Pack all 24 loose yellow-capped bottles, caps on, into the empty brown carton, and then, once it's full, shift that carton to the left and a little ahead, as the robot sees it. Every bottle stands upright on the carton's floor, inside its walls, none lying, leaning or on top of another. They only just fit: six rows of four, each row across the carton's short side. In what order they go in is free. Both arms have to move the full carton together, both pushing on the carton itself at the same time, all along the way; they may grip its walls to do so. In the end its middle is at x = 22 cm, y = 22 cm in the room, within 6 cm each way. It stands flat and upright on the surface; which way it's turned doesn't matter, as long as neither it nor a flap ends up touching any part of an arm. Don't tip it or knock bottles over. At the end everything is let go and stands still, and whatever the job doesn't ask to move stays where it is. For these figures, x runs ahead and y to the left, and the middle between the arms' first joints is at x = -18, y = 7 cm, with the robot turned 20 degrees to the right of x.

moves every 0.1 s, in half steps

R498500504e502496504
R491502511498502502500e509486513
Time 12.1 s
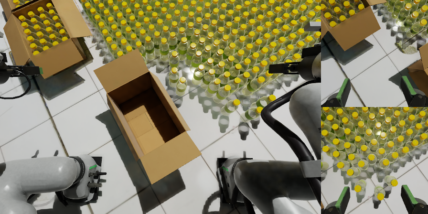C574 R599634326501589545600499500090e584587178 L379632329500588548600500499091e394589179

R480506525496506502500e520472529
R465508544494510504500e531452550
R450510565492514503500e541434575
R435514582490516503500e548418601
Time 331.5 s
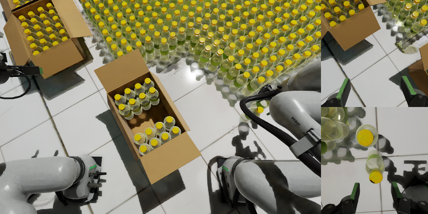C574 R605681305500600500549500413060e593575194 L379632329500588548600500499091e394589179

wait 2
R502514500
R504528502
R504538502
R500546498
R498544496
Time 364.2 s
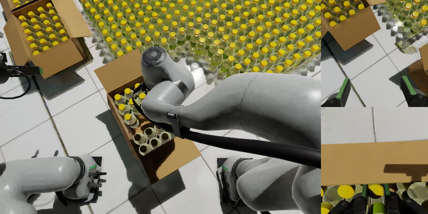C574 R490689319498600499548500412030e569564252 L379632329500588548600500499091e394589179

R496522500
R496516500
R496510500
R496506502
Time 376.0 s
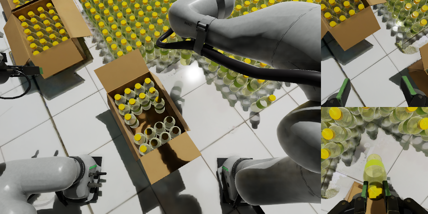C574 R523660373502600501586499449030e573568266 L379632329500588548600500499091e394589179

R426386405496516504490
R414376396496518504490
R437400420498512502490
R437398418498512502490
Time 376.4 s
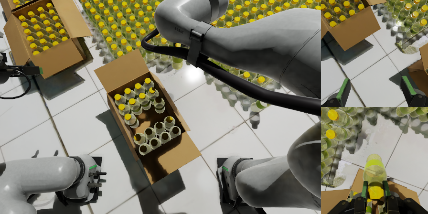C574 R512648361501600502582500443030e573565258 L379632329500588548600500499091e394589179

R435398416496514504490
R424388403494516504490
R413378394496516504490
R435400420496512504490
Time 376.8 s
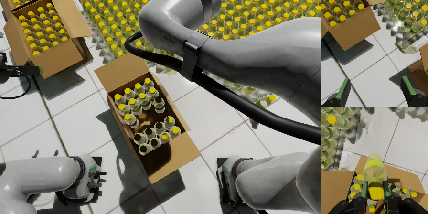C574 R502637348501600502577500436030e573563252 L379632329500588548600500499091e394589179

R442416430496512504490
R450430437494514504490
R444450432494516504490
R435462424494516504490
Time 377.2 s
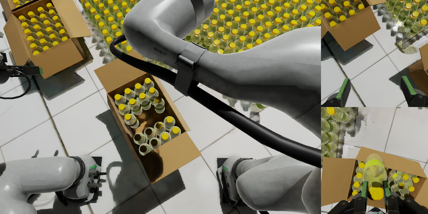C574 R494631340501600502572501430030e573563248 L379632329500588548600500499091e394589179

R431476417494516502490
R433486416494516502490
R437494416494516502490
R439498416496516504490
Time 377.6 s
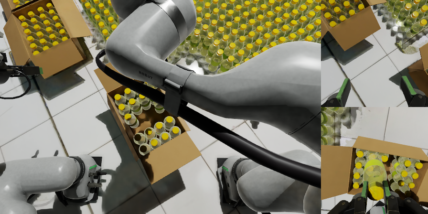C574 R485633328502600501565500424030e572563247 L379632329500588548600500499091e394589179

R437500420496516504490
R435500422498516506490
R435500424498516506490
R438498432498516506490
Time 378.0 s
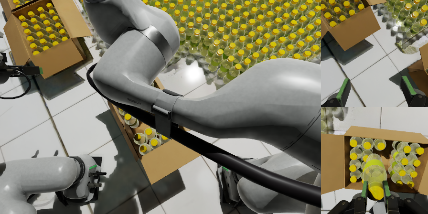C574 R476637317502600501558499419030e571563245 L379632329500588548600500499091e394589179

R449494445498512506490
R457492455498512506490
R460490465498510506490
R464488470498508506490
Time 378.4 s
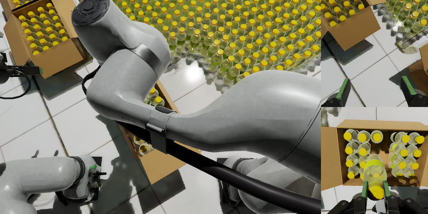C574 R472640311502600501553500415030e570563244 L379632329500588548600500499091e394589179

R466488474498506506490
R469486478498504506490
R471486482496504504490
R473488484496504504490
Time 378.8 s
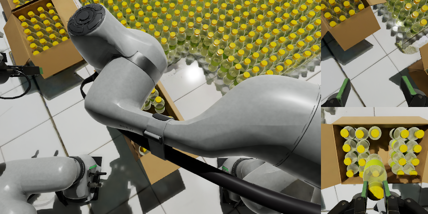C574 R469641308502600501550500413030e570563244 L379632329500588548600500499091e394589179

R473490486496504504490
R473490486498502504490
R475490488498502506490
R479484491
